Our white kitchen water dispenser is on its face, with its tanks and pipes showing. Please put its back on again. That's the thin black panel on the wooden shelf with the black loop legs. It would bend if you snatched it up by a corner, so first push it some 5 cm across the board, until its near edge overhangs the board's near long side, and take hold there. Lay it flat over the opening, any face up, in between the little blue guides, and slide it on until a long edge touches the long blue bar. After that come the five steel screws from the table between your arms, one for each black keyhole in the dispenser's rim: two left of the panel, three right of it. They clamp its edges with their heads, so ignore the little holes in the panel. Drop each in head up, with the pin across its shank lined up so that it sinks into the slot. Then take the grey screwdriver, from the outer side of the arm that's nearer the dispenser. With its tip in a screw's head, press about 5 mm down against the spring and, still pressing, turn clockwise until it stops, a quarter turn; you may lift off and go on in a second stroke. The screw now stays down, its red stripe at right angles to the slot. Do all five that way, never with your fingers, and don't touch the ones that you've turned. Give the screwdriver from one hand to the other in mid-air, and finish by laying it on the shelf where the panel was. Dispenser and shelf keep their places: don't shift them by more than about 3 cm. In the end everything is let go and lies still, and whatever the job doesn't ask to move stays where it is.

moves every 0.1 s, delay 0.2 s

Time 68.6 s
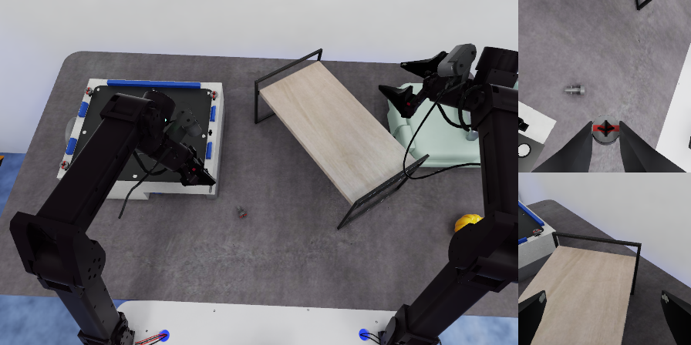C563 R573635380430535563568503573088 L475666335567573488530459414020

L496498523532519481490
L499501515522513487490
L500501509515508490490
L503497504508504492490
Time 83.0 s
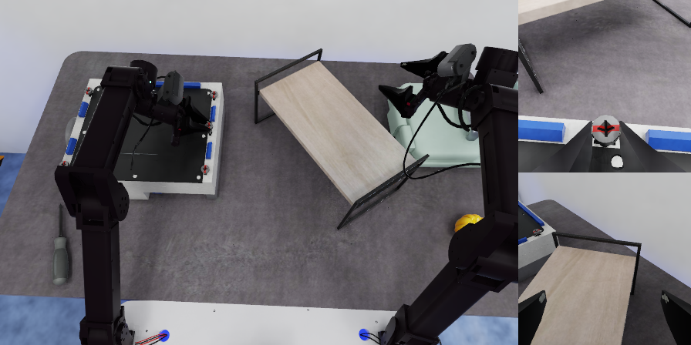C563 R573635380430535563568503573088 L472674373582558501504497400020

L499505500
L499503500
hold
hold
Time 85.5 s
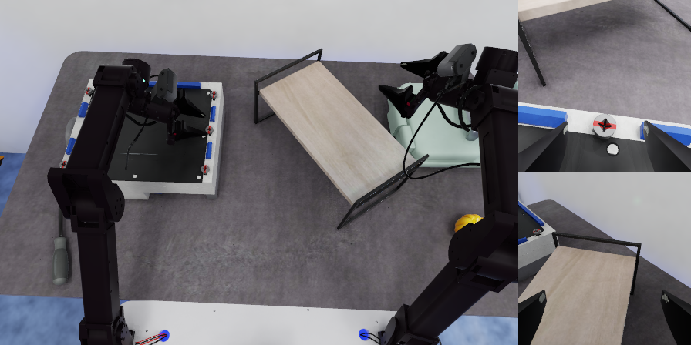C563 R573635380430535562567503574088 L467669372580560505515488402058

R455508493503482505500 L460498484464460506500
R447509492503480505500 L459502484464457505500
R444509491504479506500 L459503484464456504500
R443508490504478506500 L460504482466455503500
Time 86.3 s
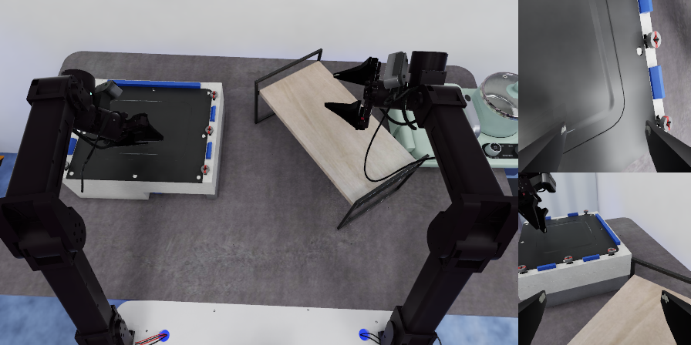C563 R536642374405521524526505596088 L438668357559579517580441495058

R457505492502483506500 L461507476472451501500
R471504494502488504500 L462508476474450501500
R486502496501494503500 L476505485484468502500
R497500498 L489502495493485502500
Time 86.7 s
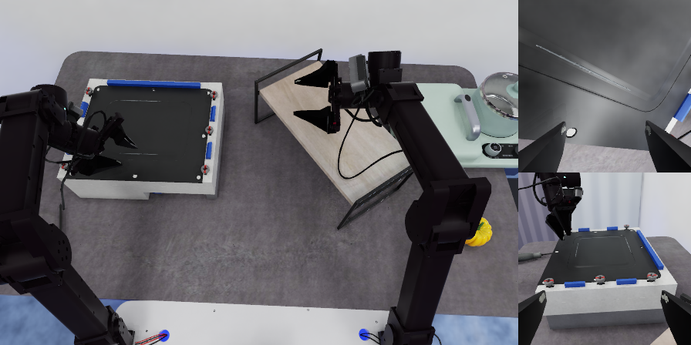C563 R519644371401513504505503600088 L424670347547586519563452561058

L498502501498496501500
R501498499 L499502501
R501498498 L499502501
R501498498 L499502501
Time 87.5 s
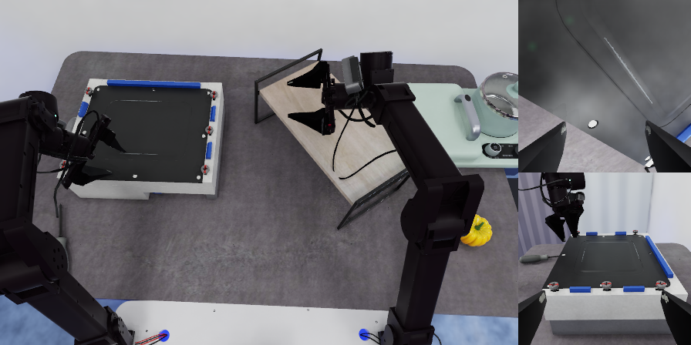C563 R518644371401512503503502600088 L422670346543588520555457571058

hold
L497498496498495500500
L494496493496491500500
L486496485491478500500
L480496478486468500500
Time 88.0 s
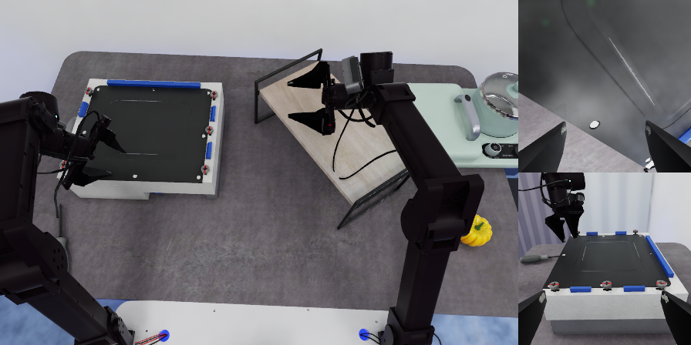C563 R518644371401512503503503600088 L421670345542588520552459575058

L473502471481456500500
L470506466479449500500
L468511464479444500500
L468513465480443500500
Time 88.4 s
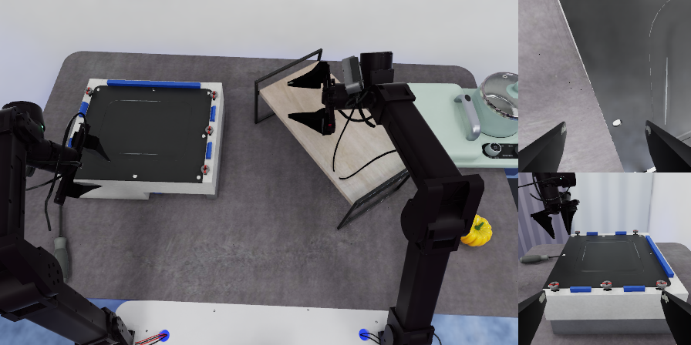C563 R518644371401512503503503600088 L413671335532593519510477597058

L468515465482443501500
L467515465483443501500
L467515465485442502500
L468517464485441502500
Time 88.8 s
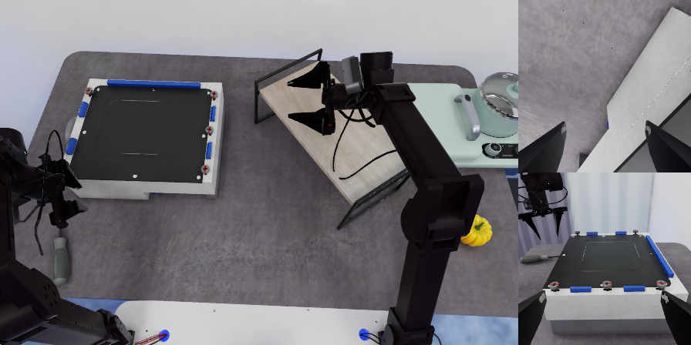C563 R518644371401512503503503600088 L401676322519597515444499583058

L468518463486441503500
L468518463487441504500
L471516466489446504500
L475514470491452504500
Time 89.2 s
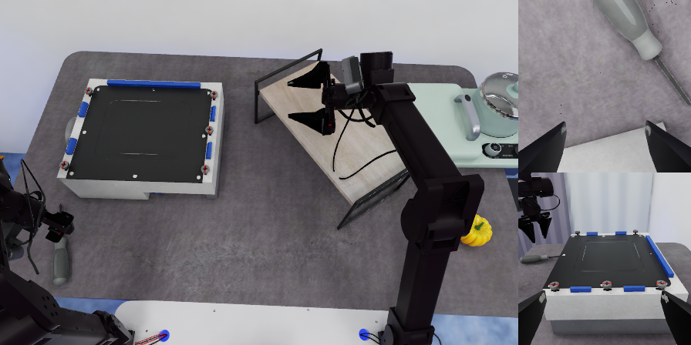C563 R518644371401512503503503600088 L390683309508599507403506524058

L482509478493465503500
L488506484495476503500
L495503491497487501500
L499501494498494500500
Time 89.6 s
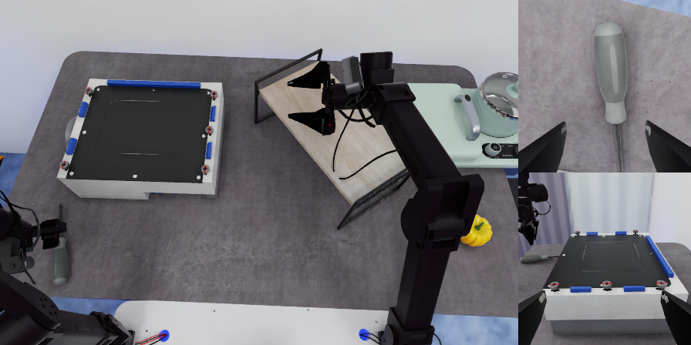C563 R518644371401512503503503600088 L382688301501600500403501478058

L501500496
L501499497
L501499497
L501499497
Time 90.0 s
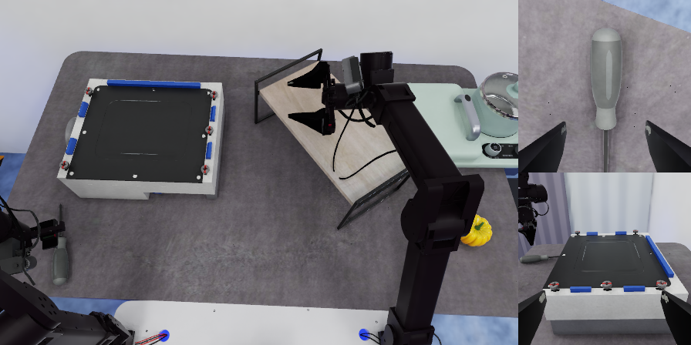C563 R518644371401512503503503600088 L381688300501600500404501473058

L501499497
L501499498
hold
hold
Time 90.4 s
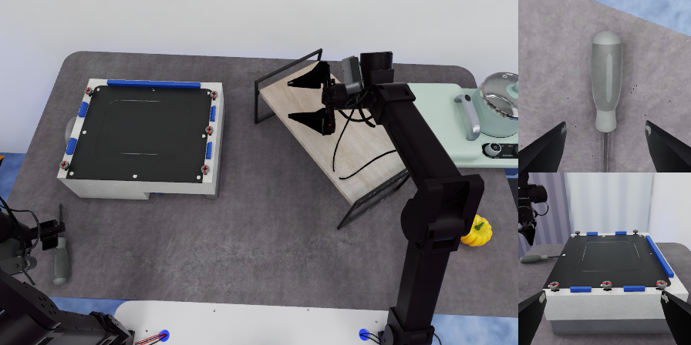C563 R518644371401512503503503600088 L382688300502600498404501473058

hold
L499505502500500500489
L498510505499501500489
L496521511498501500493
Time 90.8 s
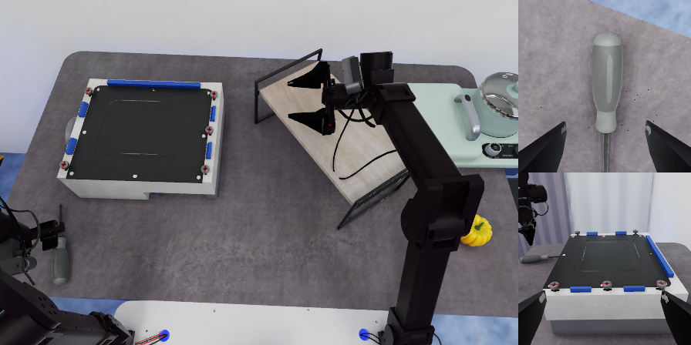C563 R518644371401512503503503600088 L382688300502600498404501472054

L496530516498501499500
L497522512
L497520509499500500500
L498520509
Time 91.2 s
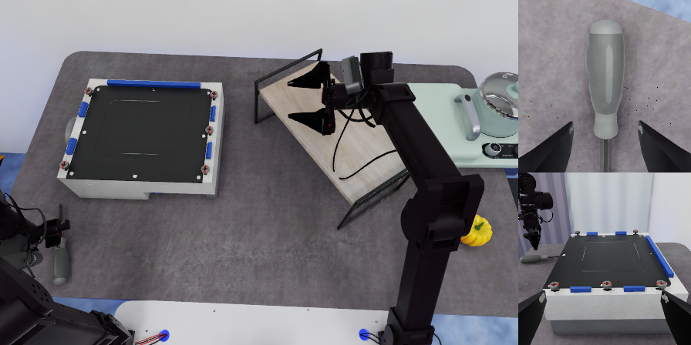C563 R518644371401512503503503600088 L380696303503600496404501473048

L498523509498501500500
L499514506
L499512503
L500513501
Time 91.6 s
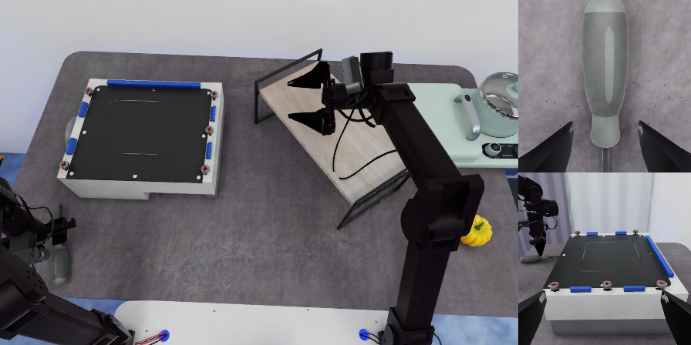C563 R518644371401512503503503600088 L379703306502600494403501474048

L501514501
L500512502
L500510502
L501508501
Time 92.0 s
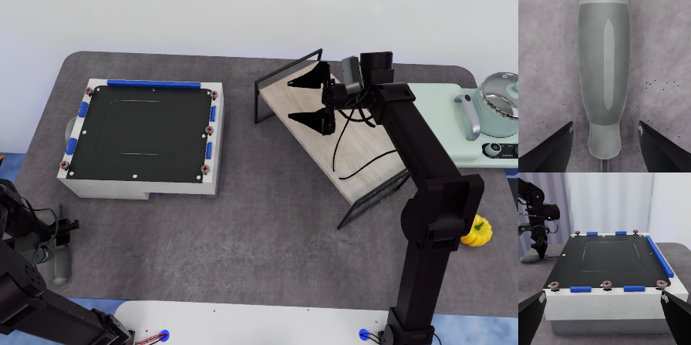C563 R518644371401512503503503600088 L379706306502600494403500474048

L501508500
L501509500
L501509500
L501506500500500499460
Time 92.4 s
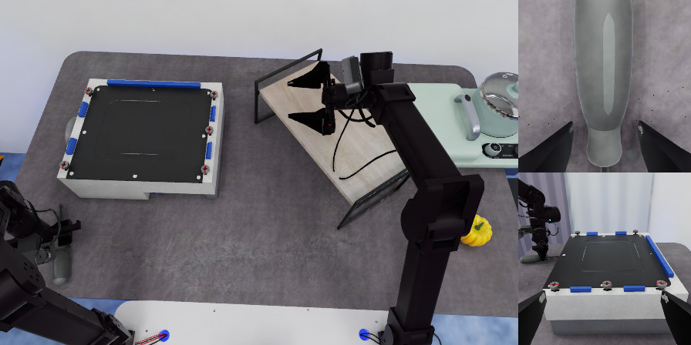C563 R518644371401512503503503600088 L379709307502600494403500474048

L501504500500500499460
L501503500500500499467
L501502500500500499477
L501502500500500499477
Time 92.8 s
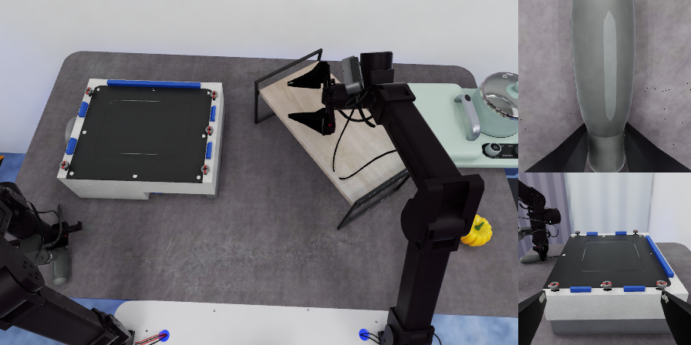C563 R518644371401512503503503600088 L379710307502600494404501474025

L501502500500500499476
L501502500
L501502500
L501502500
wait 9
L500495501500501500490
L500488501
L499470503500505502490
L497455504500508504490
L492442509500516509490
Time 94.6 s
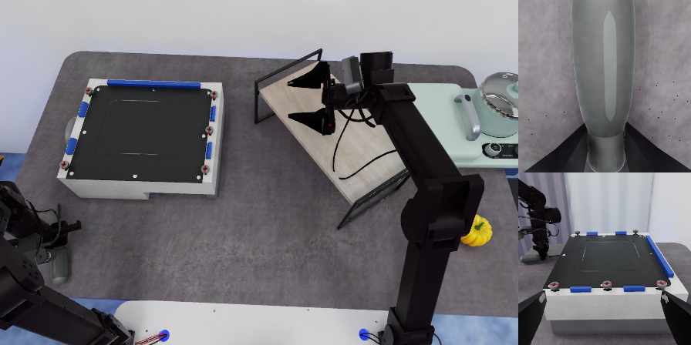C563 R518644371401512503503503600088 L379706307503600494403501475025

L489437511500521512490
L486440517499529517490
L483445520498534520490
L482453525496537524490
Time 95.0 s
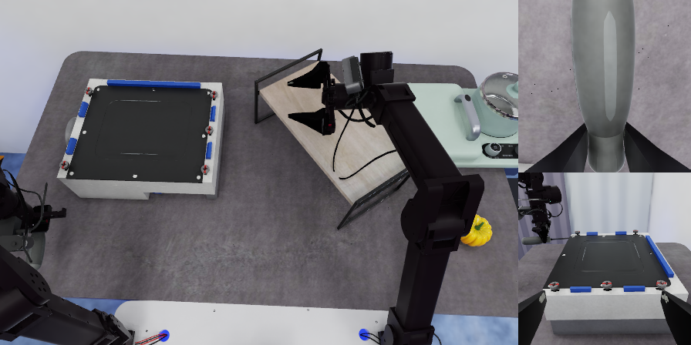C563 R518644371401512503503503600088 L374684314487599498401487498025

L480456528495538526490
L482460532494538529490
L482461535494537531490
L485461536492535533490
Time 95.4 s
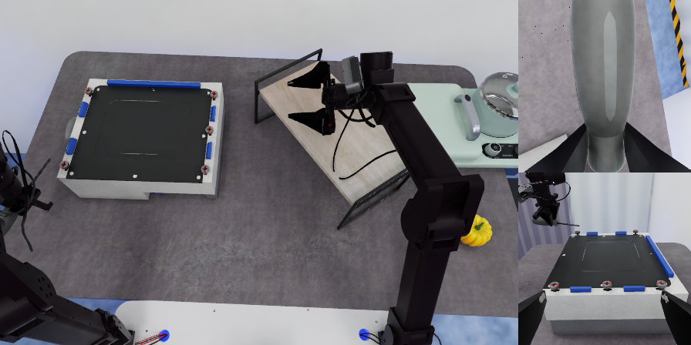C563 R518644371401512503503503600088 L369670324461592506418462542025

L486459537491533534490
L491457536490531536490
L494456535489529538490
L501456532487525540490
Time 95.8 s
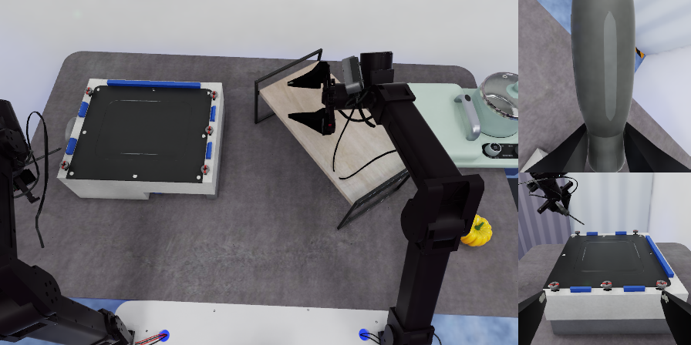C563 R518644371401512503503503600088 L366659337436574520461446575025

L505456529486521542490
L513456523484516542490
L518456518484512543490
L524464509483506540490
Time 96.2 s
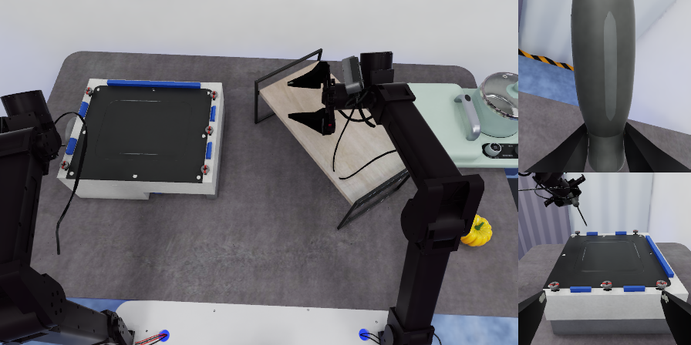C563 R518644371401512503503503600088 L369648349416544532511457589025

L528471501482502538490
L527482494485498530490
L525489490488495524490
L517494491494495515490
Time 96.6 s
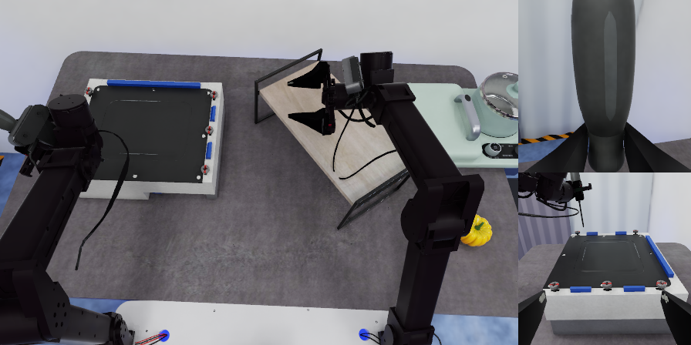C563 R518644371401512503503503600088 L379643351407512534533491594025

L511498493497496509490
L504496496500497504490
L502494498
L501493499
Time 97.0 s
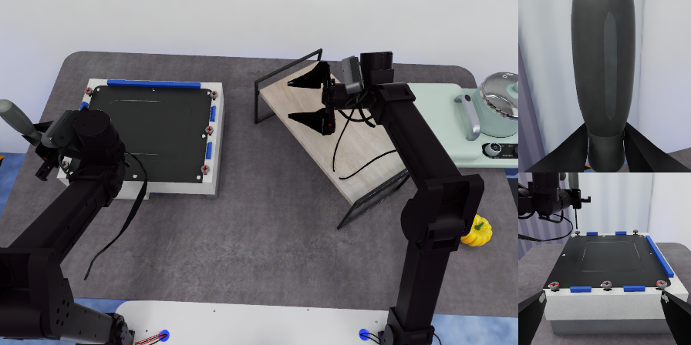C563 R518644371401512503503503600088 L384644349404501529529504596025

L501493499503500500490
L501493499503500500490
L501494499
L501495500
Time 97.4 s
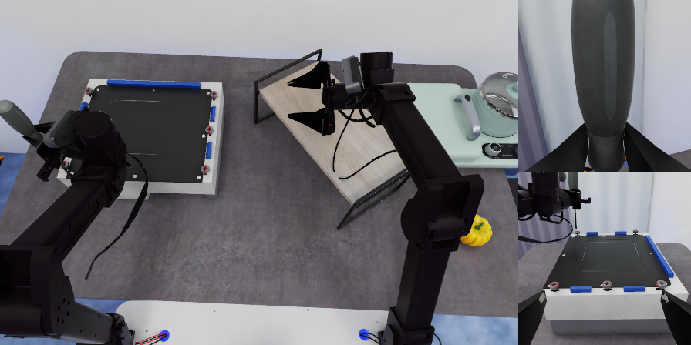C563 R518644371401512503503503600088 L384643349404501528528504596025

L501497500
hold
hold
hold
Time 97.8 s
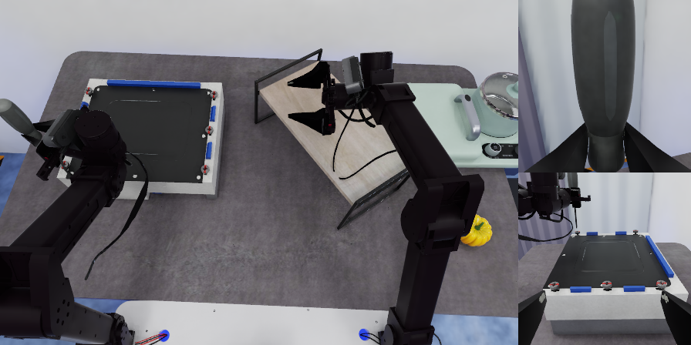C563 R518644371401512503503503600088 L384642349404500528528502596025

hold
L504499501
L507498501
L514497502
L518496503
L520496504
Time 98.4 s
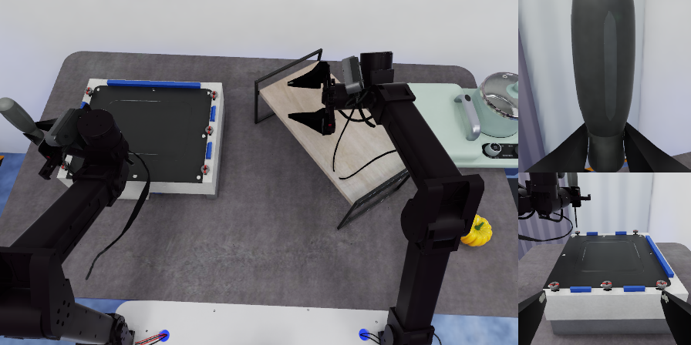C563 R518644371401512503503503600088 L387641349404500528528502596025

L518498503
L512500502
L510500502
L509500502
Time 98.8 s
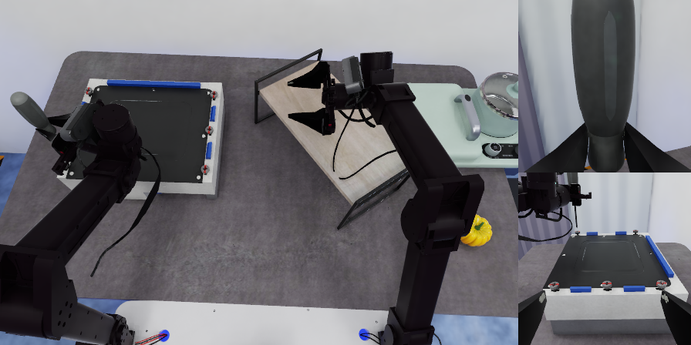C563 R518644371401512503503503600088 L394639350404500529529503596025

L510501502
L508501501
L506501501
L506501502
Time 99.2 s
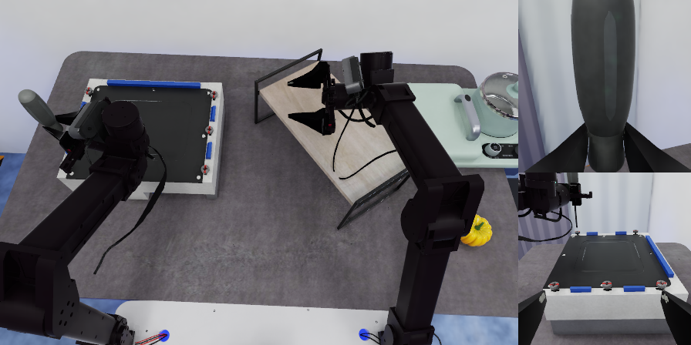C563 R518644371401512503503503600088 L397638351404500528528503596025

L506501502
L506501502
L503502501
L501502500
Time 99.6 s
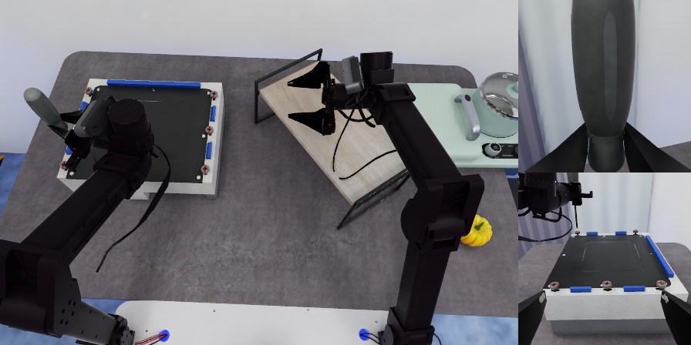C563 R518644371401512503503503600088 L400637351404500528528502596025

L500502500
L500503500
L500502500
L500502500
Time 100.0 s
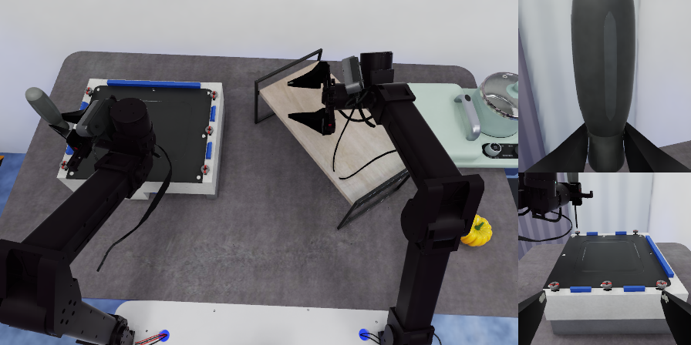C563 R518644371401512503503503600088 L400637351404500528528503596025

L500502501
hold
hold
hold
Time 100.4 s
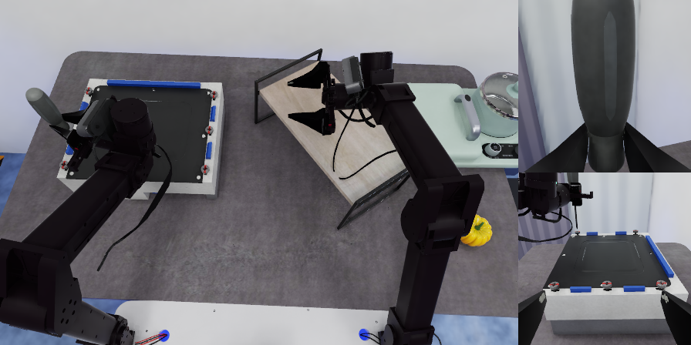C563 R518644371401512503503503600088 L400638351404500528528503596025

hold
L502500500
L504500500
L506501501
L508502501
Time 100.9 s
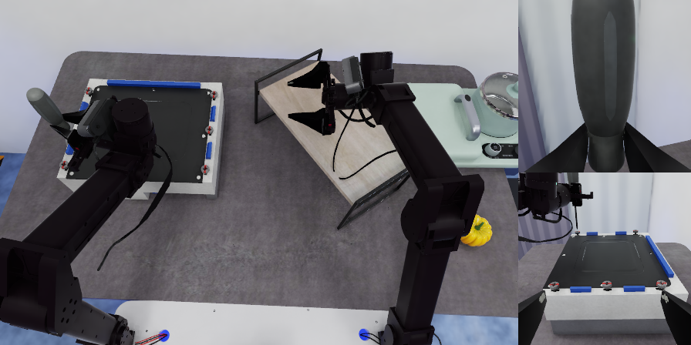C563 R518644371401512503503503600088 L400638351404500528528503596025

L506505501
L504507500
L501508500
L501509500
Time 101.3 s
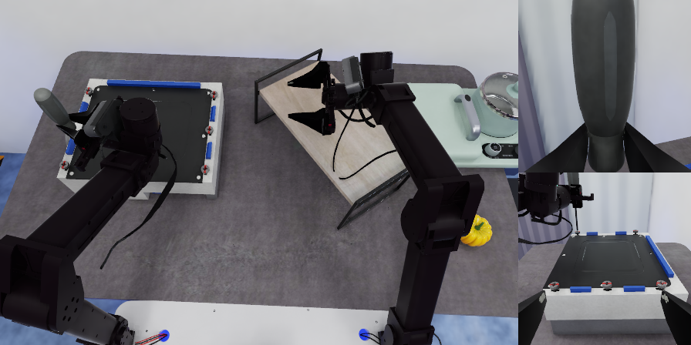C563 R518644371401512503503503600088 L403639352404500528528503596025

L500510499
L500507499
L500505499
L500506499
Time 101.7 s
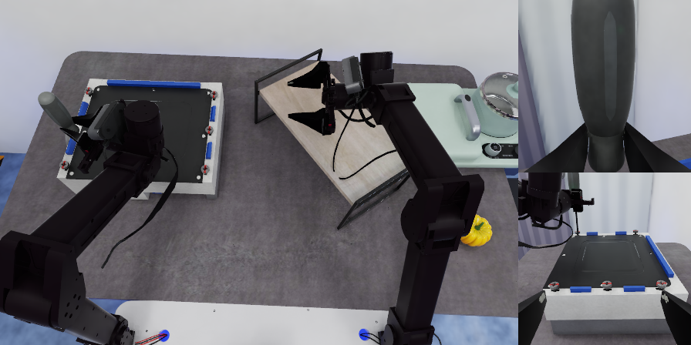C563 R518644371401512503503503600088 L403642352404500528528503596025

L500505499
L500503500
hold
hold
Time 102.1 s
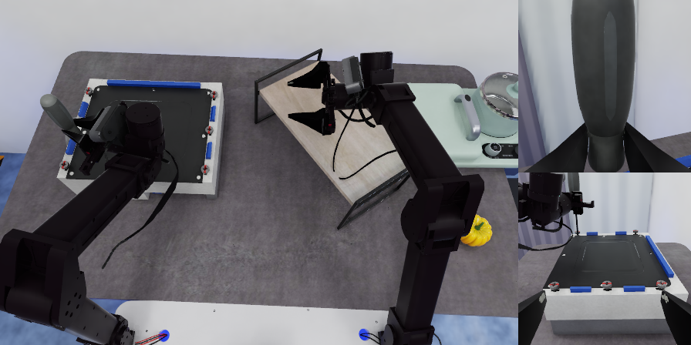C563 R518644371401512503503503600088 L403643352404500528528503596025

hold
hold
L499505499
L499510499
L500509500
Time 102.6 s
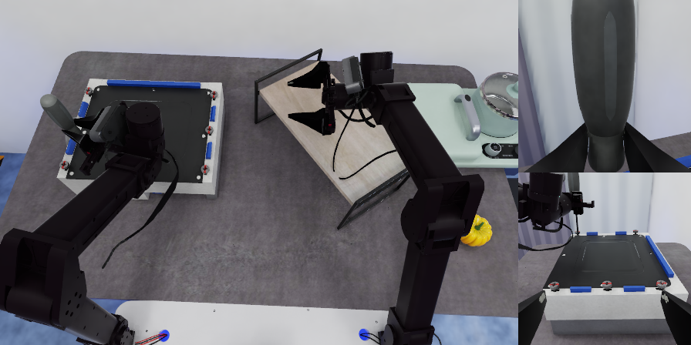C563 R518644371401512503503503600088 L403643352404500528528502596025

L500506500
L500504495501509500490
L501505490501517500490
L502500490501523500490
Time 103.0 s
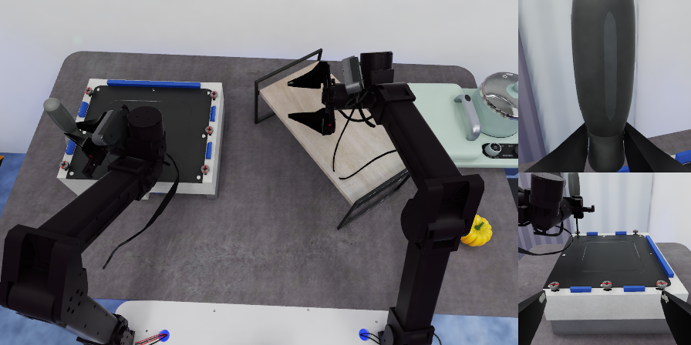C563 R518644371401512503503503600088 L403647351405500531531504595025

L503497491501525500490
L501500492500525501490
L500501492500525501490
L500502492500525500490
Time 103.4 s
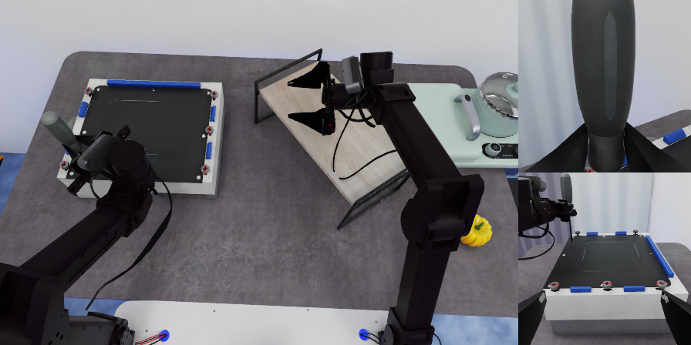C563 R518644371401512503503503600088 L403648345417501556556502583025

L500502491500525500490
L499504492499525501490
L499506492499525501490
L499504492499526501490
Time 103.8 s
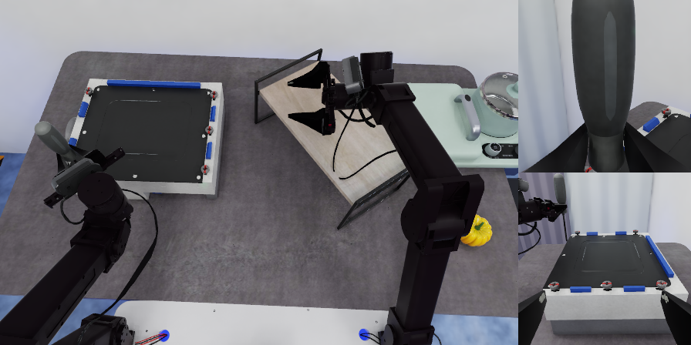C563 R518644371401512503503503600088 L401649341436501577577500564025

L500502492500527501490
L500502493500527501490
L500503494500527501490
L499502494501527501490
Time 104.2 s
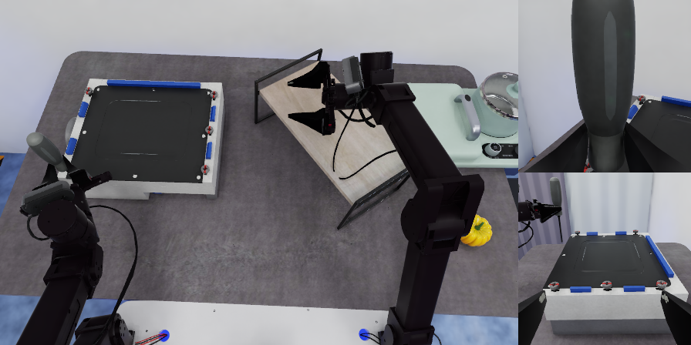C563 R518644371401512503503503600088 L398651337461502592592500539025

L499500493502527501490
L499498493502528501490
L499497493502528501490
L498495494503527502490
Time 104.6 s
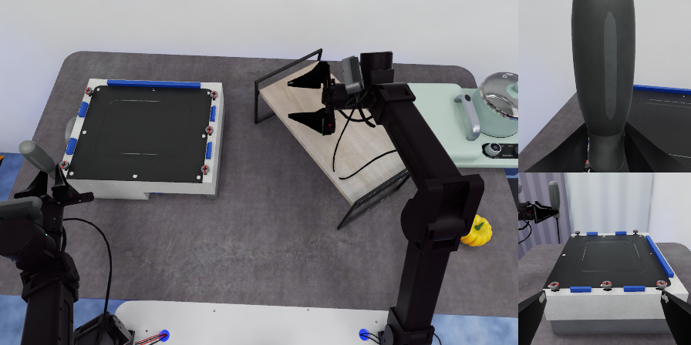C563 R518644371401512503503503600088 L394654334490504599599498510025

L498495494504527503490
L501497496503518503490
L501498496502516502490
L499499497502516502490
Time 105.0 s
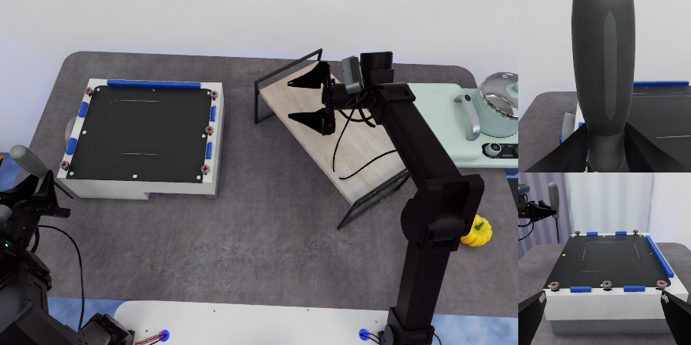C563 R518644371401512503503503600088 L391655333517501598598497483025

L496500496501516501490
L500500497501511502490
L500501497501511502490
L498502498501512501490
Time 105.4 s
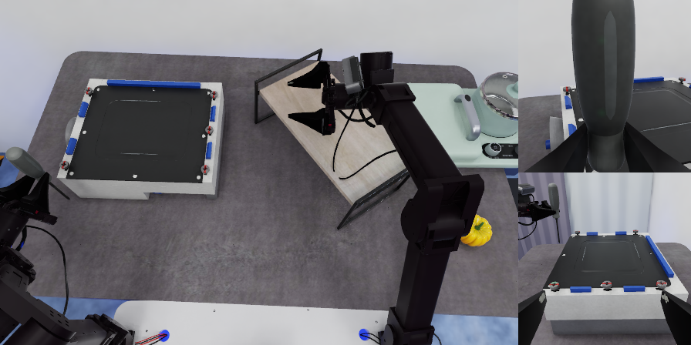C563 R518644371401512503503503600088 L389656333533500594594497467025

L496502497501514501490
L497502497501513501490
L500501497500508501490
L502501497500503501490
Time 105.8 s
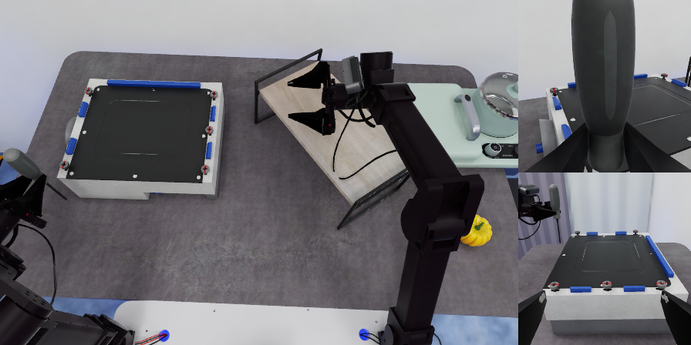C563 R518644371401512503503503600088 L387657333547500589588498453025

L502502498
L501504498
L500500500
L500500500
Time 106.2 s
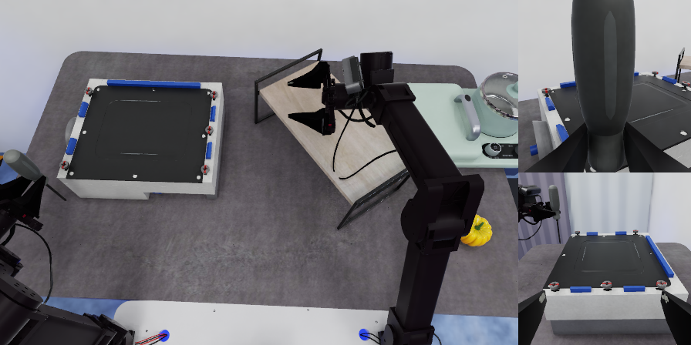C563 R518644371401512503503503600088 L388657332548500588588499452025

hold
hold
hold
hold
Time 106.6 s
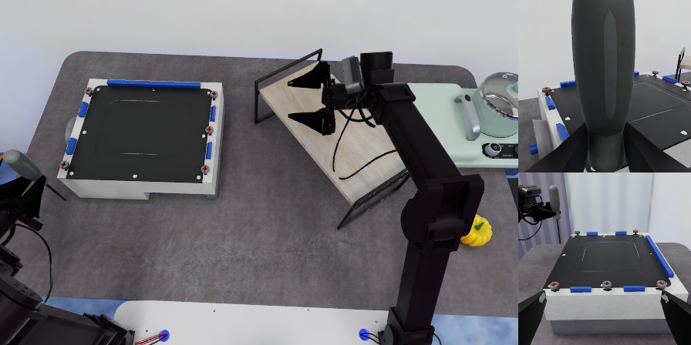C563 R518644371401512503503503600088 L387658332548500588588498452025

hold
hold
L501494501501497500490
L500488502501494499490
L499480506503485497490
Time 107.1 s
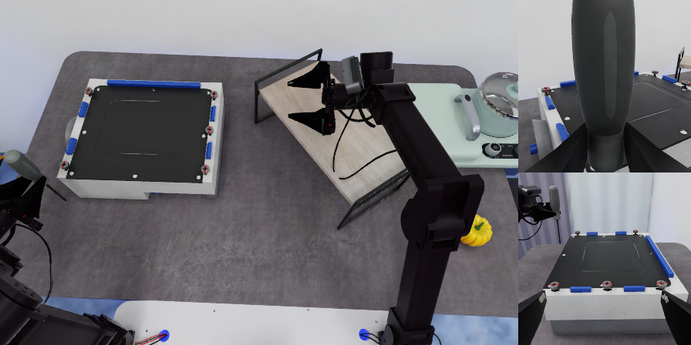C563 R518644371401512503503503600088 L388657332548500588588499452025

L497475509503478495490
L495473512504470493490
L493474514503464492490
L491481514502463493490
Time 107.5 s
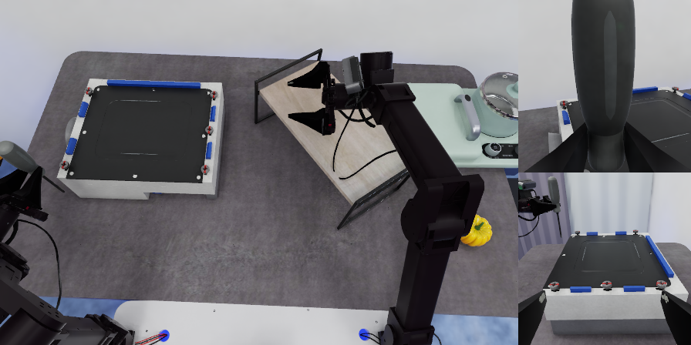C563 R518644371401512503503503600088 L389647335526494596596497474025

L490486512501463494490
L489492510499464495490
L490492509498465496490
L490492508498466498490
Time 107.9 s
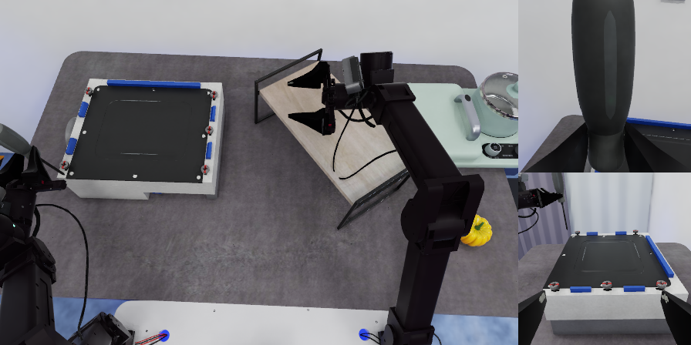C563 R518644371401512503503503600088 L388642340483493598598490517025

L491489507498466499490
L491489506498465500490
L492491506497464500490
L492495505496462501490
